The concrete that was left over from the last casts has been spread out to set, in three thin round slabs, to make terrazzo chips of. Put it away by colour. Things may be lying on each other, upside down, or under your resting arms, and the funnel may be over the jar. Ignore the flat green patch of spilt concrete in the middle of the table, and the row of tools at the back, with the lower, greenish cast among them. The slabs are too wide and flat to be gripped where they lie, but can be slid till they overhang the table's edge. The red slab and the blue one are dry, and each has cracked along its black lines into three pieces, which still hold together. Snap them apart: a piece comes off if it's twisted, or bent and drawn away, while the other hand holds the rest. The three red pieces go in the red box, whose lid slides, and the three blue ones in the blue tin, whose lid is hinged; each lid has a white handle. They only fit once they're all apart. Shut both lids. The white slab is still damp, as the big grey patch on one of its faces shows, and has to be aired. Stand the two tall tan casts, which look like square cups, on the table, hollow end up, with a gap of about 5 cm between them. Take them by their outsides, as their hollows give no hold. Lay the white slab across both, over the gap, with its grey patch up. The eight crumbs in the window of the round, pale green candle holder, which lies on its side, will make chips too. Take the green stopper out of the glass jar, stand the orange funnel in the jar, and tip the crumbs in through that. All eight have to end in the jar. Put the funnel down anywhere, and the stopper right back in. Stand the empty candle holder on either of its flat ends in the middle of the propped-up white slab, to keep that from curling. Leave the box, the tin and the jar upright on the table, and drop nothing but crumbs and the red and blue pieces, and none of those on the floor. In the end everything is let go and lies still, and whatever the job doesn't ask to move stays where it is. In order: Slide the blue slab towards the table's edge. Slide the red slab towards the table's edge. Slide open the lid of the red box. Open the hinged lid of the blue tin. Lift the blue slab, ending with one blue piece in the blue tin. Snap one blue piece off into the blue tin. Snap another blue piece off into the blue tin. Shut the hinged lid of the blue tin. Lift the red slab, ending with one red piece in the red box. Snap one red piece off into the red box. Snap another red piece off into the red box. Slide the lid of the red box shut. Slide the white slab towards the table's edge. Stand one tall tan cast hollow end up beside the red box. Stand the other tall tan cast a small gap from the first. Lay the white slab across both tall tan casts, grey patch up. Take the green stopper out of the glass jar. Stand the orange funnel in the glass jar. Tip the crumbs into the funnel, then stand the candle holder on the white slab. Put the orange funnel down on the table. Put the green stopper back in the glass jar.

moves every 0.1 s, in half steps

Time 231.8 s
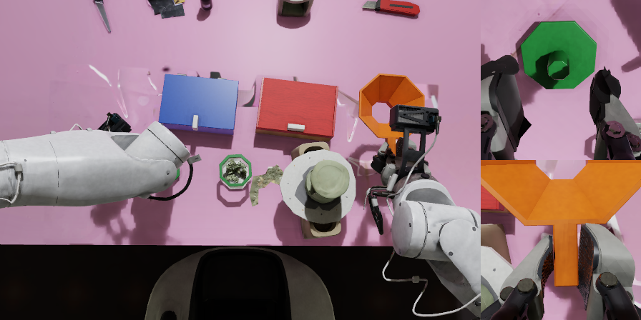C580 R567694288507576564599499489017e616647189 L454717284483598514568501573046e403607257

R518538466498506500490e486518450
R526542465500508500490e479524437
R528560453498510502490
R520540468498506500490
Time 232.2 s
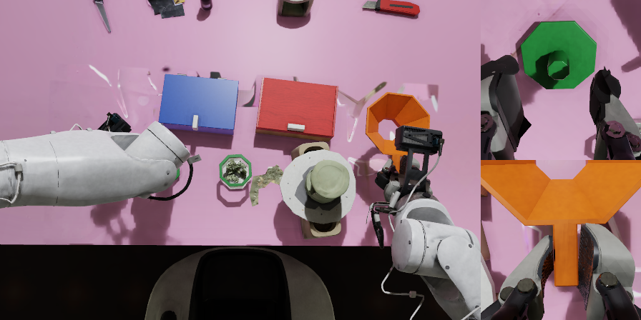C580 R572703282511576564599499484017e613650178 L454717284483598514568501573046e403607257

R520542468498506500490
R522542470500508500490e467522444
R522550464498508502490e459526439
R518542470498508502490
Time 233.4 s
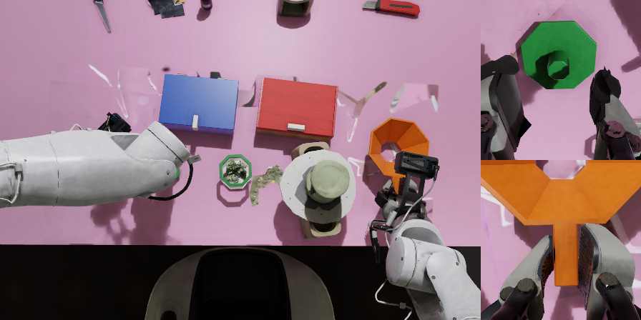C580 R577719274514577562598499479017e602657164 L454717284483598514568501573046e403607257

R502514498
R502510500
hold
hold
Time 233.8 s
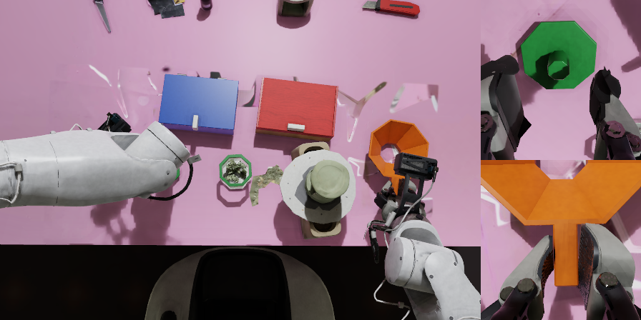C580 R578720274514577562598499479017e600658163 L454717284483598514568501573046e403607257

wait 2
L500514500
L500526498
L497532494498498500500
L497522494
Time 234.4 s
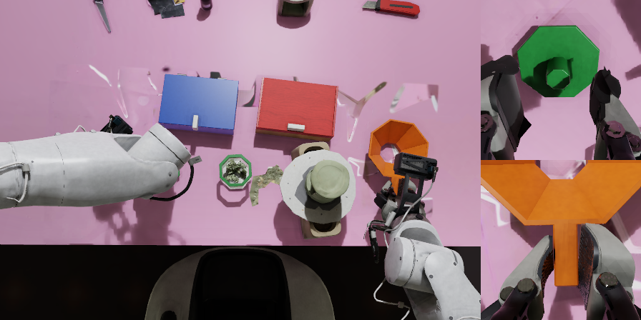C580 R578720274514577562598499479017e600658163 L454721284483598514567501574046e404609258

L498518498e513496506
L500518498e515494508
L498514502
L498514502
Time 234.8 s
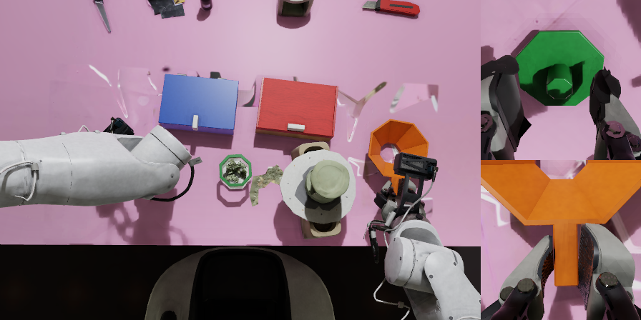C580 R578720274514577563598499479017e600658163 L454724284483598514567501574046e406609259

L500516498
L498518496
L498510498500500500492
L498504498500500500492
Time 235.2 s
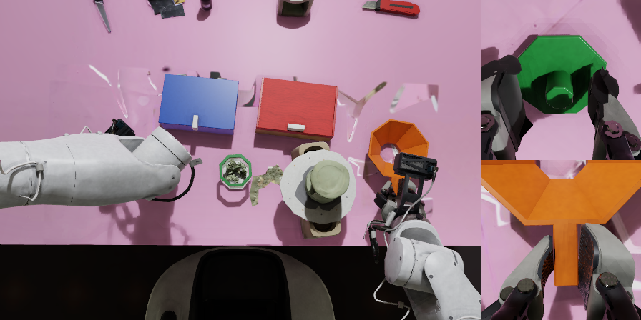C580 R578720274514577563598499479017e600658163 L454726284483598514567501574041e407611259

L500502498500500500484
L500502498500500500484
L500502498500500500484
L500502496500500500484
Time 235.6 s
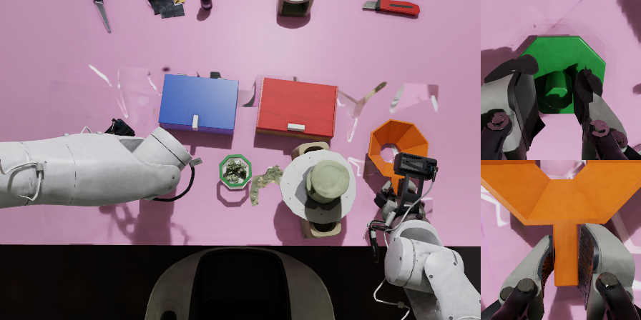C580 R578720274514577563598499479017e600658163 L454726284483598514567501574021e407611259

L500502496500500500486
L500502496500500500488
L500502496498500500492
L500502496498500500492
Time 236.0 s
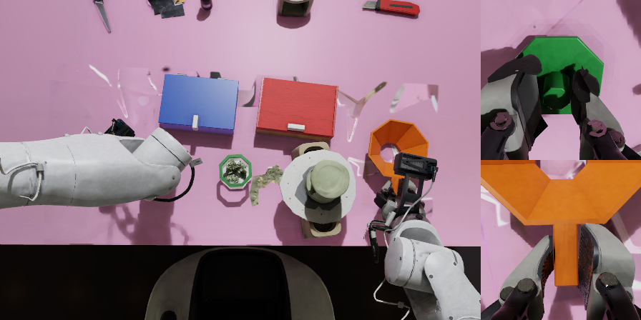C580 R578720274514577563598499479017e600658163 L454726284483597514567501574019e407611259

L500502496498500500492
L500502496
L500502496
L500502496
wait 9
R500500500500500500526 L500474496
R500500500500500500526 L502448496
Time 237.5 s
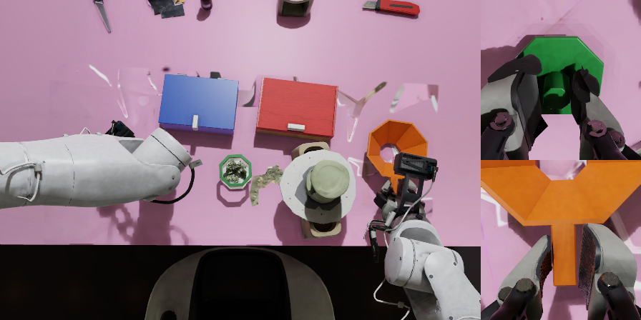C580 R578720274514577563598499479028e600658163 L454724282483598512567503574019e406609259

R500500500500500500522 L511426505500502496490
R500500498500500500506 L523422507499502492490
L523438507499502494490
R503458490502498500506e502488480 L538434505495502489490e504450500
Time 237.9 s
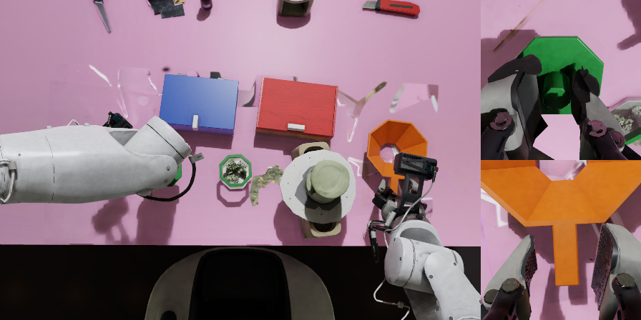C580 R578719274514577563598499479043e601657162 L458712282487599509567502574019e404602258

R506414483504494500505e514470469 L553424498490502485490e508442501
R522410487508486501527 L564446500488504484490
R533428490510478499525 L569478496488504482490
R539450491508482499516 L557496495490504485490
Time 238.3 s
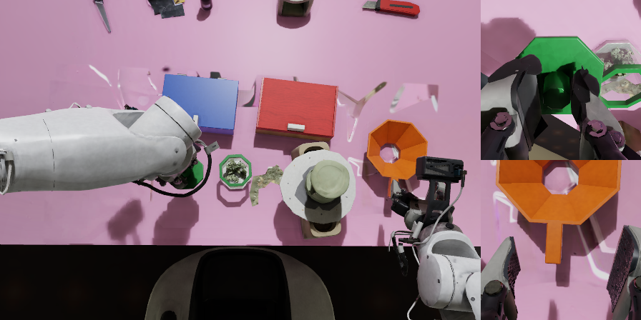C580 R581703273506572569600501491069e604649155 L470704279499600499569502572019e407596259

R541454493510482499528 L528500501495502493490e521488507
R541454495510480499525 L507498505e521476507
R541460493508484499516 L497496510
R525478495504492498500 L497496508
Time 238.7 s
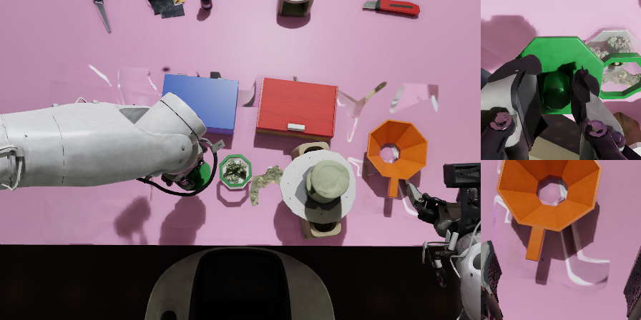C580 R588694272497567574600501504094e604642148 L472704279501600496570502572019e410594260

R521484496504494500525 L499498506
R519482496504490500525 L499496506e514476502
R525480497504492498517 L499496506e518470502
R519484496502494500500e491498489 L497496510
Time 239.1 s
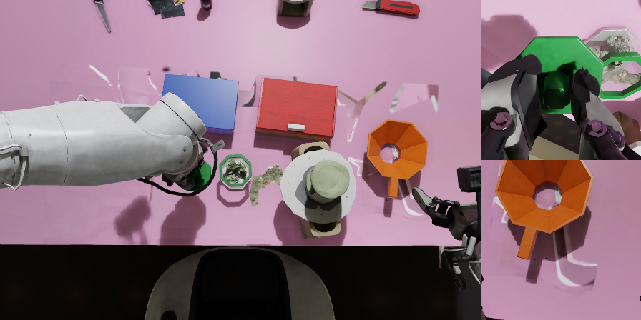C580 R591690272491565575599501511119e604640146 L473704279501600496570502572019e412592260

R514488498502494500500e491502493 L497498506
R514490500 L499496506
R512490499502496500500 L499496506e512480499
R510490497502494500500 L499496506e516476500
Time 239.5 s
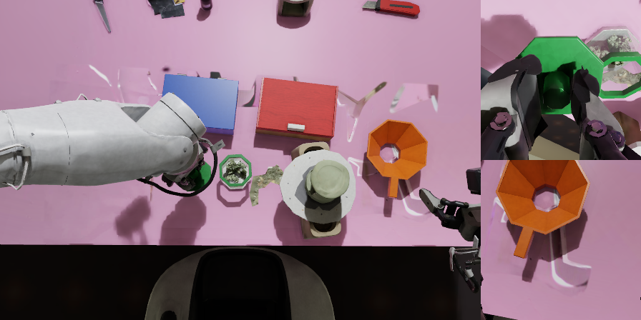C580 R592688272488564576599500515119e603640145 L473704279501600496569502572019e413590261

R514490498502496500500 L497496508
R510496497 L499496506
R504500498 L499496506
L499496506
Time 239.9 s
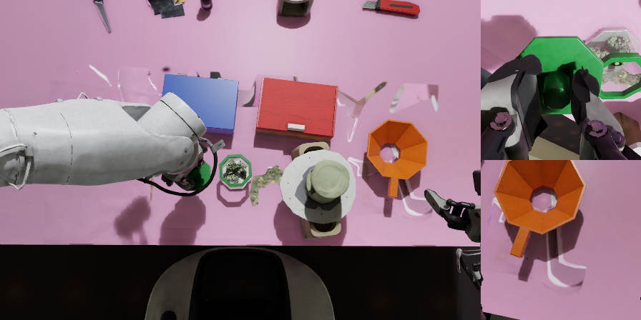C580 R594687272487563577599500516119e603640145 L473704279501600497570502572019e414589261

L499498506
L499498506
L499498506
L499498506
L499498506
L499498506
L500498504
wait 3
L524502505
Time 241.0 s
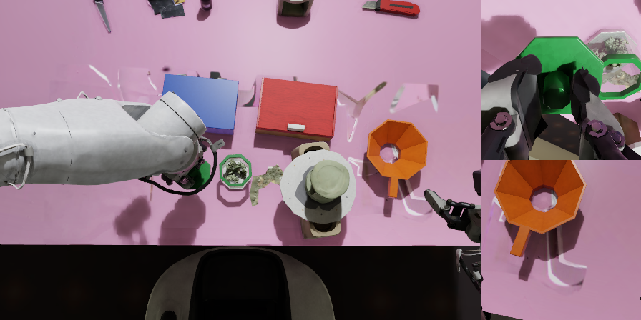C580 R594687272487563577599500516119e603640145 L473704280500600497569502572019e416589261

L550506506
L566510504
L564512504
L564512506
